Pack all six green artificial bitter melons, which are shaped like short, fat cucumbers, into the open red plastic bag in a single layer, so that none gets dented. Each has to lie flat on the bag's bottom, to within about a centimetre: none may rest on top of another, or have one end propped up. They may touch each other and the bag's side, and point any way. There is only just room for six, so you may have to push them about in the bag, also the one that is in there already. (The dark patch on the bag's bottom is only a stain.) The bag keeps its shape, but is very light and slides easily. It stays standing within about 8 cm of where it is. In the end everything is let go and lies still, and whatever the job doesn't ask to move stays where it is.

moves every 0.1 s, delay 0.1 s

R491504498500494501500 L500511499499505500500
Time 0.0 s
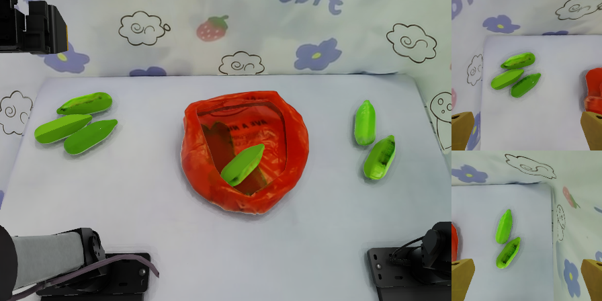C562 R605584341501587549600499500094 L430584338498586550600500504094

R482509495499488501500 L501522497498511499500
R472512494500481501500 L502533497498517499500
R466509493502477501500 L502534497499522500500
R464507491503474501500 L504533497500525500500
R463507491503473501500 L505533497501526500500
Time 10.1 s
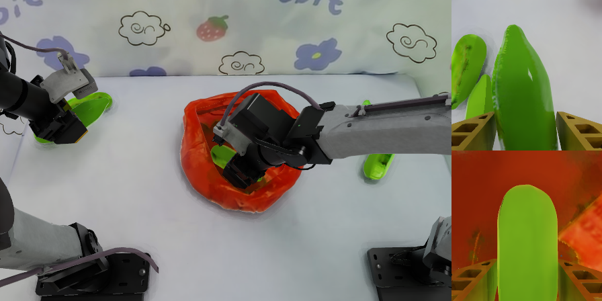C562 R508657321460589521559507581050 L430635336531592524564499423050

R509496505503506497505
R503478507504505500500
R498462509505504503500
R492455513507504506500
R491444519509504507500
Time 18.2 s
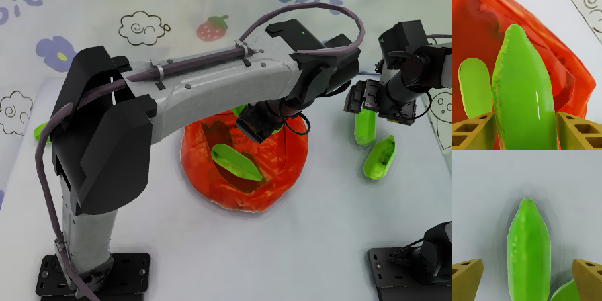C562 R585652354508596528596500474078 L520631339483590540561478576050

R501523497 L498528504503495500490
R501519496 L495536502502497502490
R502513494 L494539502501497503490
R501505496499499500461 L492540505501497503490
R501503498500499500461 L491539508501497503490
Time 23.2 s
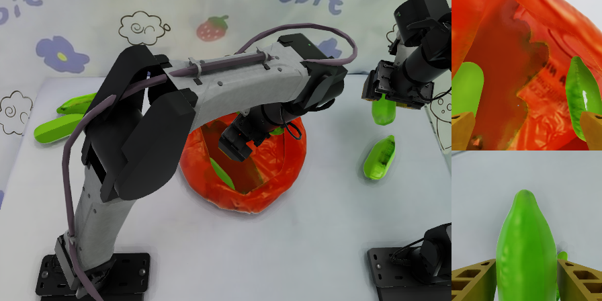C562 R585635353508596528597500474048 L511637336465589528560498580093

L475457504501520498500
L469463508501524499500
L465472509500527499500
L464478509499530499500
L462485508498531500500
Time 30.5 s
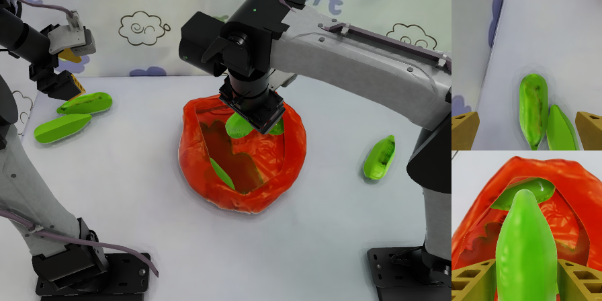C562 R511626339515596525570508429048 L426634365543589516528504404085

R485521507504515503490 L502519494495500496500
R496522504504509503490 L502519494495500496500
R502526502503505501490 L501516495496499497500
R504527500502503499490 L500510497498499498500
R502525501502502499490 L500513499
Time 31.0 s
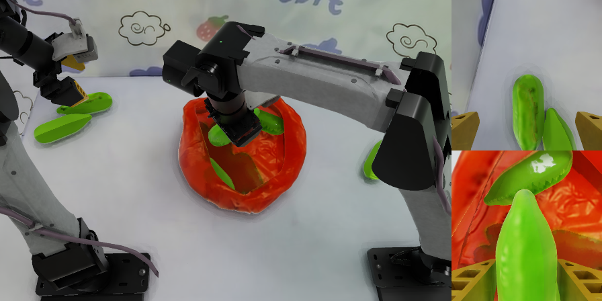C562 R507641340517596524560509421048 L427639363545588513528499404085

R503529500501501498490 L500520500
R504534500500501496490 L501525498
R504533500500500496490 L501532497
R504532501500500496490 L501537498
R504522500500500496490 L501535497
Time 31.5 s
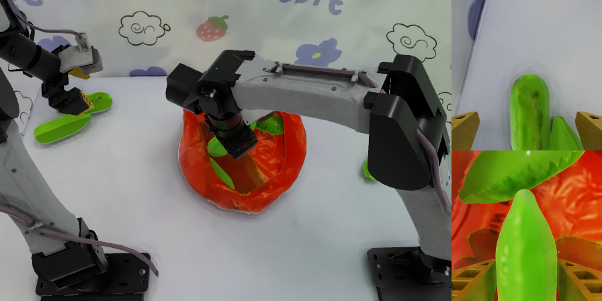C562 R507653340517596524560509420048 L427650364545588514529501404085

R504512501500500496490 L502531496
R503506501501500497514 L501518497
R502505502501500498508 L501508499
R501490503502500500500 L500502500499500500460
R499475503503500502500 L500501500500500500460
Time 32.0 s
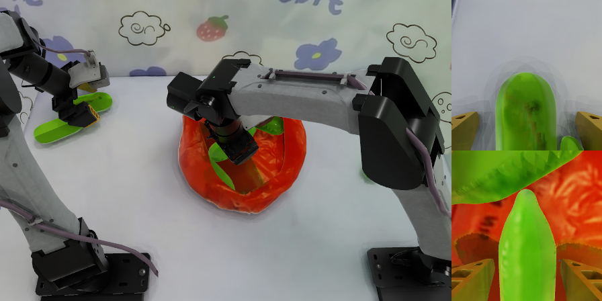C562 R507655339518595524560509421056 L427658363546588513529499404063

R496461504504500504500 L500501500500500500476
R493457506505500505500 L500501500500500500489
R491446504505500507500 L500501500500500500490
R495438500503501507500 L500501500500500500490
R497434497502501506500
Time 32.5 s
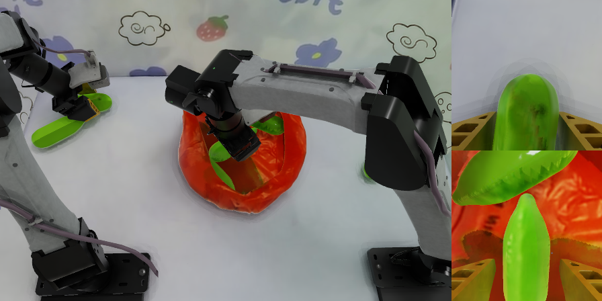C562 R508649338520595522561506421056 L427658363546588513529499404050

R494443498502501507500
R506441500502499507500 L498479505503500502490
R521436500501498505500 L495457511505500503490
R532444500500496504505 L495443511505500503490
R536456502501495504505 L494435514507500504490
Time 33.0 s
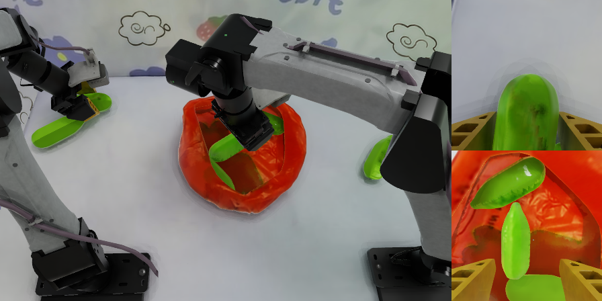C562 R513629335520596521562504421057 L427653363547588510529496404050

R530474501500496502500 L495447511508500504490
R532488499499495500500 L497453506506500503490
R535494499499494500500 L500455498502500501490
R544492499500494500505 L499461500503500502490
R546489500501494501505 L497469506506500503490
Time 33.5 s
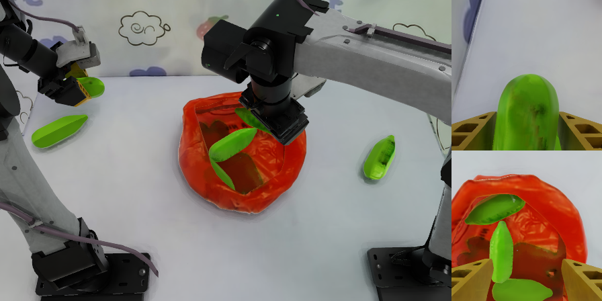C562 R528626334520596520565502424062 L428641362548587508529493404050

R546489500501493501505 L497475506507500504490
R545492500501493500500 L497477505506500503490
R545494500500492500500 L497477505506500503490
R545495500500492500500 L497477505506500503490
R545495500500492500505 L497480504506500503490
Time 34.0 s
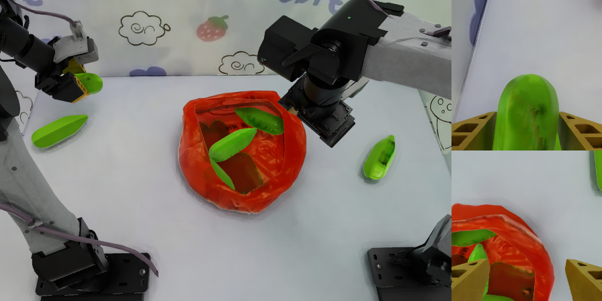C562 R546626333519596521569503428066 L427638363547588510529495404050

R544495499501492500505 L498487502504500502490
R543496498501491499505 L511493493499497500490
R543496498500491499500 L524495484496495499490
R543497498500491499500 L532489478495492499490
R543497499500491499500 L535485479496490499490
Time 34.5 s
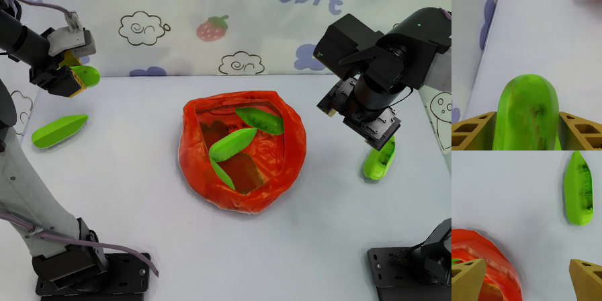C562 R564626332518596522573502432073 L431631360546588514532498405050

R543497498500491499505 L532485480496488500490
R542497498500491499505 L529487479495486501490
R542499497500490499505 L530491478494485501490
R542501498500490498500 L531494478494485500490
R528501498499491498500 L522501484494488500490
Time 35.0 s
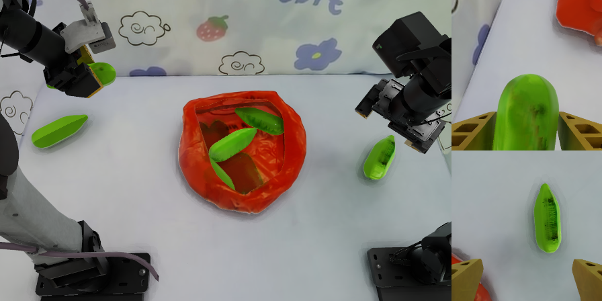C562 R582627332518596523576501435080 L444621352542588521544501410050

R519510498499491498500 L522504483494488500490
R516520499499492499500 L526506481494488500490
R513516496498495500500 L532506476494486500490
R507506496498496500500 L535505476495485500490
R501497500501497501500 L534508476495484500490
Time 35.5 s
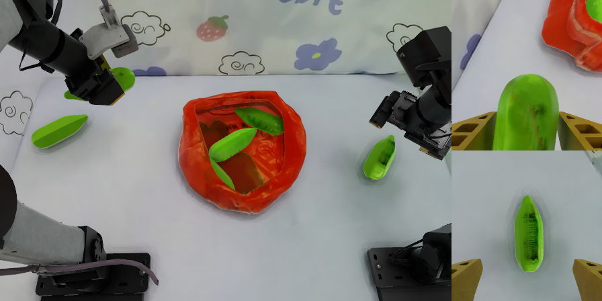C562 R588633331519596522580498441080 L455617346539588526554502416050

R501496501 L532511476494484500490
R501496500 L531513476493483500490
R502496500 L528513478493483501490
R501497500 L518513484494485501490
L513513488495486502490
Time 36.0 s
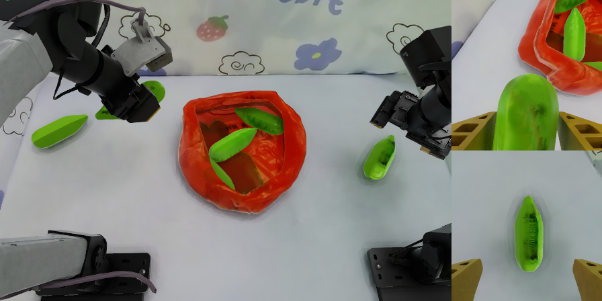C562 R588633331518596523581499442080 L470616337536588530564500423050

L512514489495488502490
L512514489495490503490
L510514491496490502490
L506514493497491503490
L504515495497493502490
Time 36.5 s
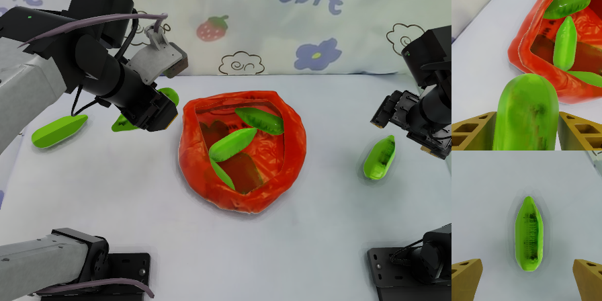C562 R588632331518596523581499442080 L475617333533588533571500429050

L504516497498494502490
L505517498498495501490
L506517497498495501490
L506517497498495501490
L503515497498496502490
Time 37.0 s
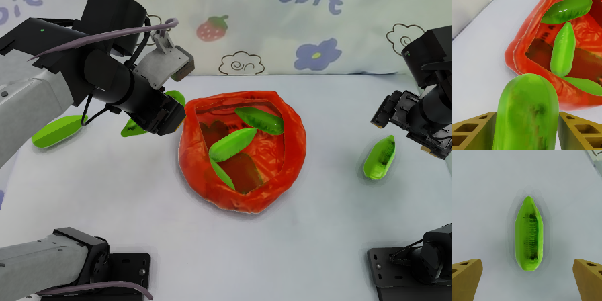C562 R588632331518596523581499442080 L478618333533587536574500432050

L500514497497497502490
L498513498497498503490
L498513498498498503490
L498513498498498503490
L499513498497498503490
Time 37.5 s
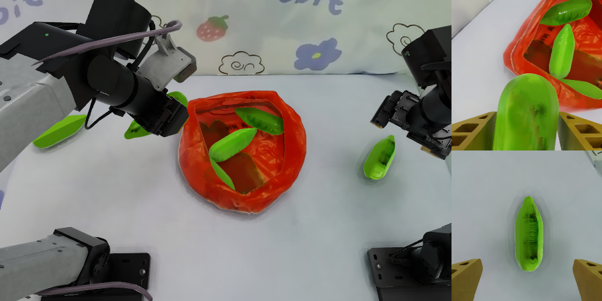C562 R588632331518596523581499442080 L478619333533587536575500434050

L499511499498499502490
L499508500
L499507500
L500504500
L501502500
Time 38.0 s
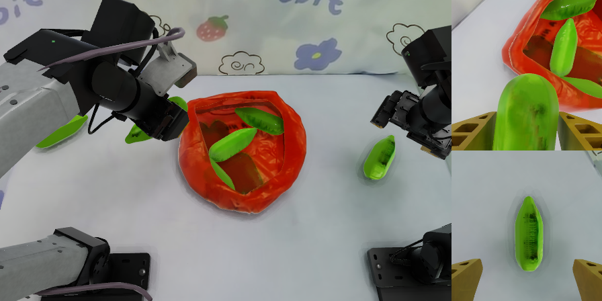C562 R588632331518596523581499442080 L478621332531588535575500434050

hold
hold
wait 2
R501512501 L515497503499500498490
R502524502 L529494506498499496490
R503521500 L525492507499499496490
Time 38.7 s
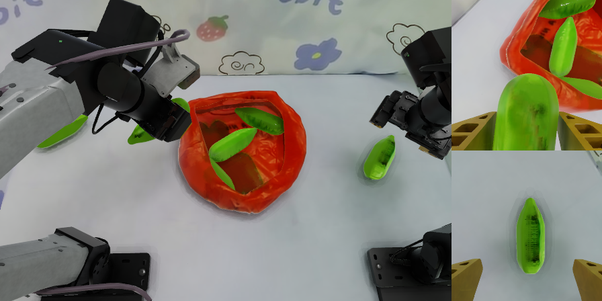C562 R589635332517595526581501441080 L482623331531590532574498433050

R502512497497500499500 L529488508500497494490
R500505499 L535487505500497493490
R500504500 L543490504498497492490
R500504500 L544491503497496492490
R500504500 L544491504497495492490
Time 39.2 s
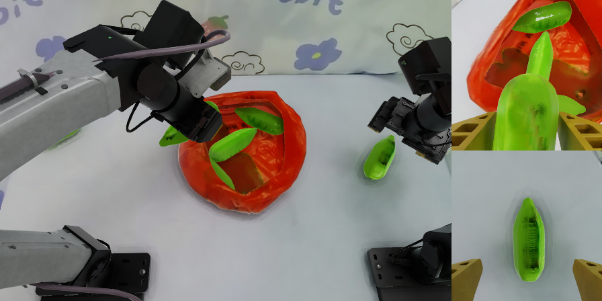C562 R589638331517595525581500441080 L496624331536589528574491434050

R500503500 L544490503497495492490
L545490502496496491490
L546490501495496490490
L533489502497497492490
R500514501 L534491501496497492490
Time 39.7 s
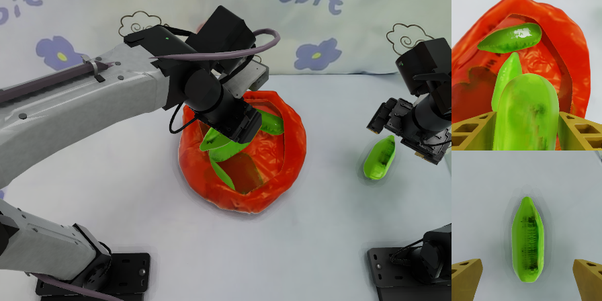C562 R589639331518596523581499441080 L513625330541588523575482436050

R500527501 L538492501496497492490
R501539496 L543500501496498491490
R501542494 L541507500496498491490
R501533494 L525518498496498495490
R501525494 L510527495495498498490
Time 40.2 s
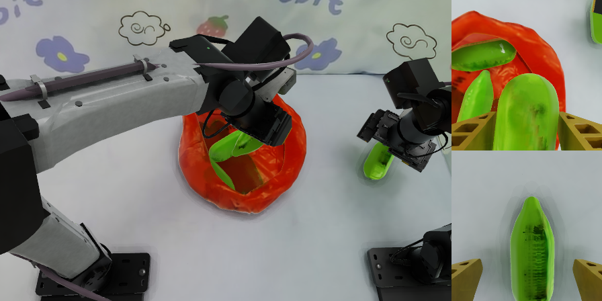C562 R589653332518595524581500441080 L527629330548585521575473439050

R501518496 L498535493495499501490
R501512498 L495542493495500502490
R501507497 L497542496496500501490
R500503498499500500460 L498542497
R500502499500500500460 L498541496
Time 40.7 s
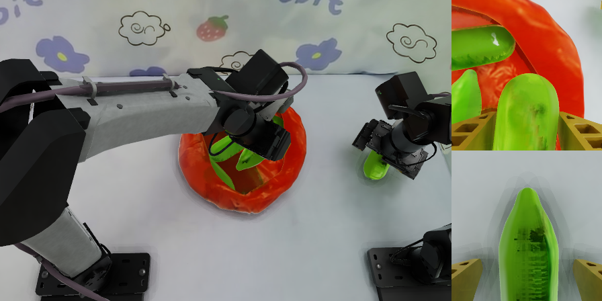C562 R589657331518596524581499441070 L527643329547586520575472440050

R500502499500500500480 L499536495
R500502498500500500492 L499531494
R499488503501500500492 L500518495
R498473507503500501492 L500510496
R496462513506500502490 L501503498
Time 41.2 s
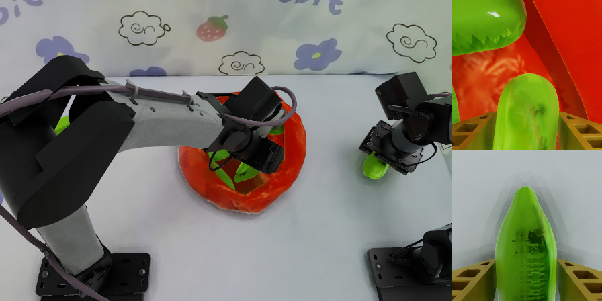C562 R590657329519596520581496442048 L526656328546587519576472441050

R494449518509500503490 L501502499499501500514
R495443517509500502490 L501503498499501500506
R496451512507500502490 L501503498
R497461509505500502490 L501488504501501499500
R498468505503500501490 L501473509503501497500
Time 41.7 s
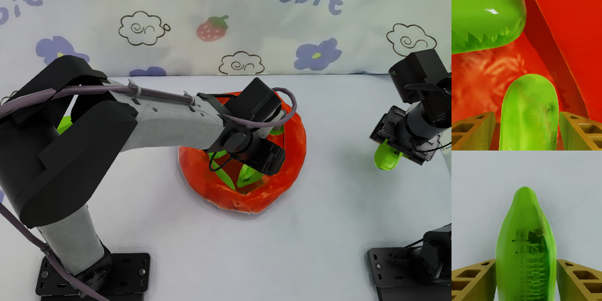C562 R589642331518596522581498442048 L526656328546587518576472441055

R499470503502500501490 L503459514505501495500
R498473505504500501490 L508452518507501493500
R497477507505500501490 L503450522510502498500
R497481508505500502490 L494457520510503505500
R498484508505500502490 L490473517511505513460
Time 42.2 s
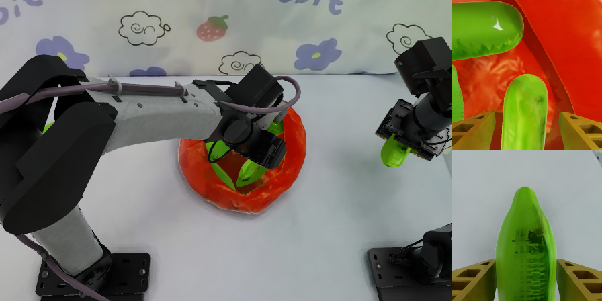C562 R590638330519596519581496442048 L524648329543589517576475440055

R497485507505500502490 L490484518512506517460
R498485507505500501490 L491492517512506517473
R498485506505500501490 L491500516511505517491
R498487506505500501490 L490515509507504513500
R499492504503500501490 L490525505505503509500
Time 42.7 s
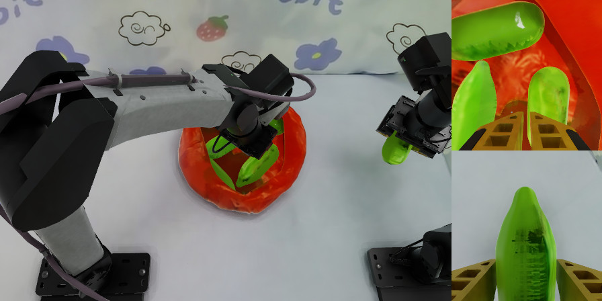C562 R589635331518596522581499442048 L519649332525594523576496435004

R500497502 L492524502503502506500
L490524498501502506500
L494520499501501504500
L493515503501501502515
L490512505500500503515
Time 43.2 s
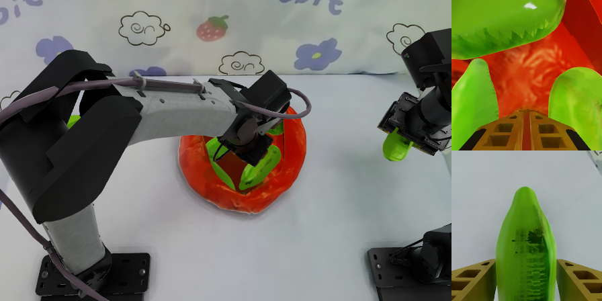C562 R589634331518596523581499442048 L518657333522594526576500434012

L491508505500500502528
L491507506500500502521
L491507506499501501530
L492506504498501501521
L492505504499501500530
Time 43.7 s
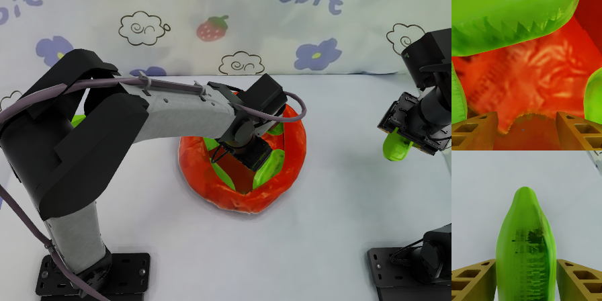C562 R589634331518596523581499442048 L516659334522594526576500435059

L492505504499501500521
L492505503499501501518
L493504502499502501509
L496490504500501500505
L499476506501501498500
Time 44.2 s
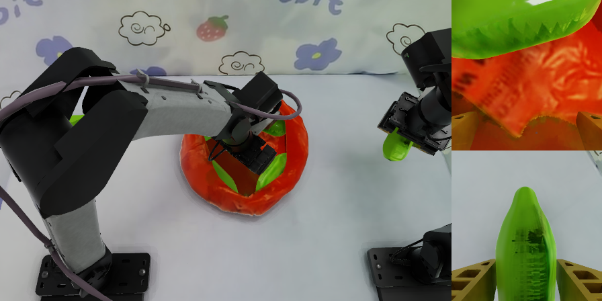C562 R589634331517596523581499442048 L516659335523594526575500434086

L503462509503501497500
L506458512505501495500
L511446513507501493500
L509441508505501494500
L508437504505501494500
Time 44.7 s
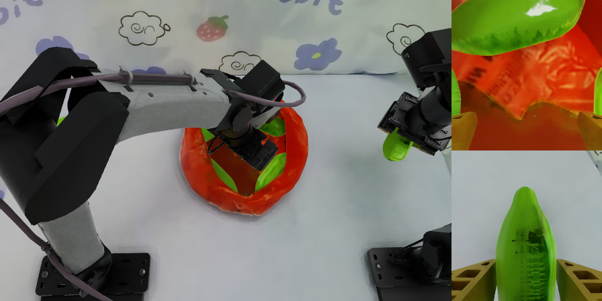C562 R589634331517596523581499442048 L515650334521595523575500434088

L510445505505501493500
L500448506505501494500
L489451507504502496500
L486453508504503496500
L480452512505503496500
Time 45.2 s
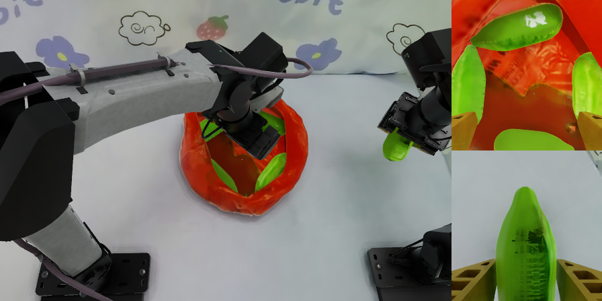C562 R589634331517596523581499442048 L512636334522595524575499434088

L474454511504505496500
L478461509504505496500
L475472507503506497500
L470482503501507499500
L467488501500506500500
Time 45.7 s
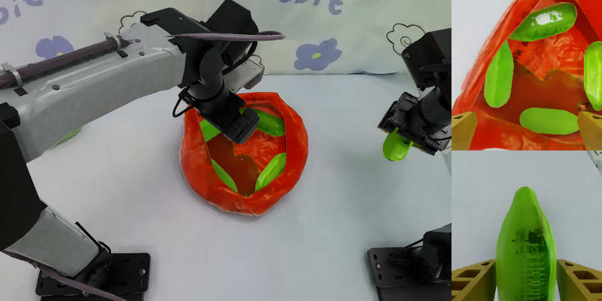C562 R589634331517596523581499442048 L501628336522595522574499432088

L463491500501507499500
L460493499500508499500
L466493499501507499500
R495498499 L467492500501508499500
R490497499498500499490 L464493500501509499500
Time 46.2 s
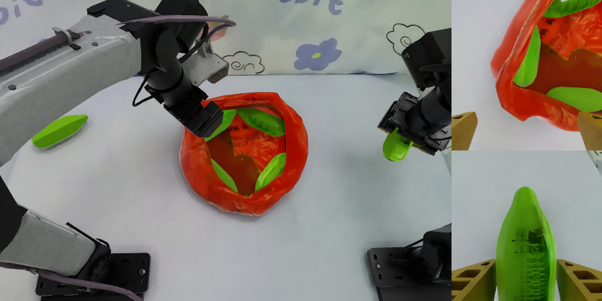C562 R589634331517596523581499442048 L486627338522595520571498430088

R489497499 L468493500501508499500
R482490500 L468493500502508499500
R477482498500502497490 L466493500501509499500
R480483501502503497490 L471493499501507499500
R477484502503504498490 L471492504502508499500
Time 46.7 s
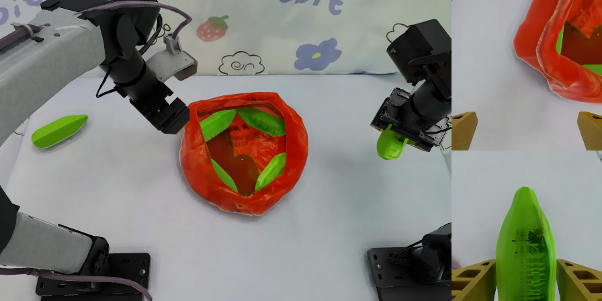C562 R581628331517596522583498445048 L470628340521596517569498428088

R474485500501504498490 L469490508503509499500
R476488500501504498490 L472489509503508499500
R475491501502505499490 L471489510504508499500
R472492498501505498490 L468491510503509499500
R475494499501504498490 L470492508502507499500
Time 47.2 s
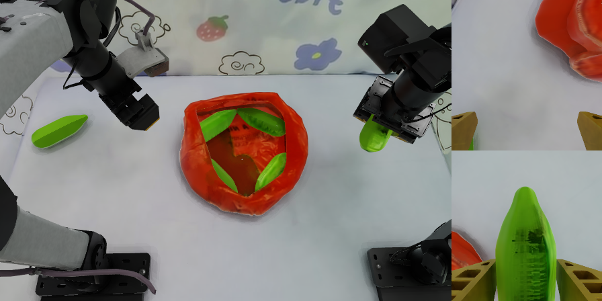C562 R570622330517596522583498444048 L457627342522596516566498425088

R472497499502504498490 L468493509503508499496
R470499498501504498490 L466493509503509499500
R473500498501504498490 L469492508503508499500
R473501498501504498490 L468493508503509500500
R470502497501504498490 L465493509503509500500
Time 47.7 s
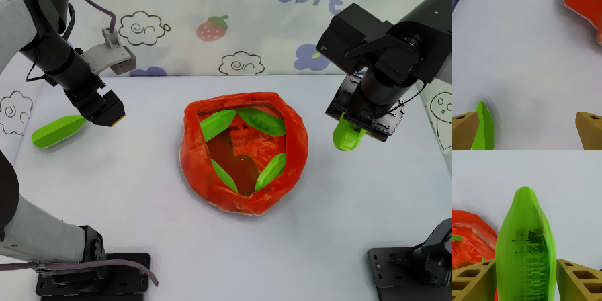C562 R557620329517596521583498444048 L443628344522597514562497422085

R472502498502503498490 L468493508503507500500
R475505499502504498490 L467494508503508500500
R476506499503504499490 L464493508502508500500
R480507500503503499490 L467493508503507500500
R488508500502503499490 L469498504501507500500
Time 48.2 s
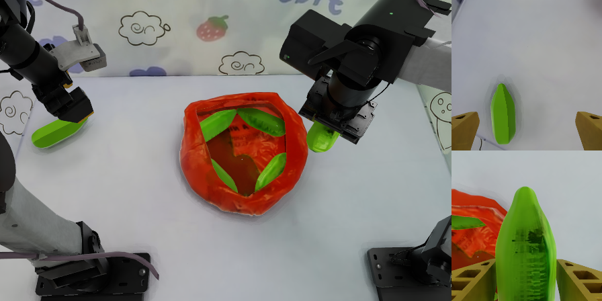C562 R546621328517596522582499443048 L428629346521597512559497419085

R494508501502503498490 L473500501500507500500
R495508502502502498490 L473502500500506500500
R495509502 L476501500500506501500
R497508501 L483498501500505501500
R498507501 L486498503502504501500
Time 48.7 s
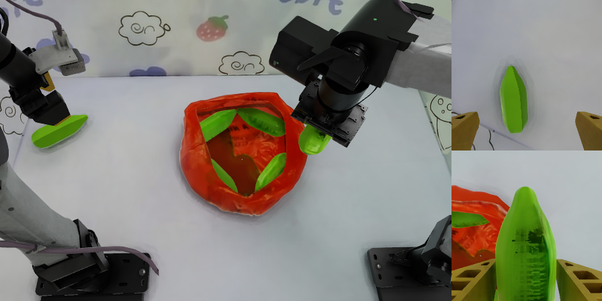C562 R544622328517596522581499442048 L419631345522597508555495416085

R499506501 L486499504503503501500
R499506501 L486499504503503502500
R499506501 L487500504503503502500
R499506501 L487500505503503502500
R500505500 L487500504503502501500
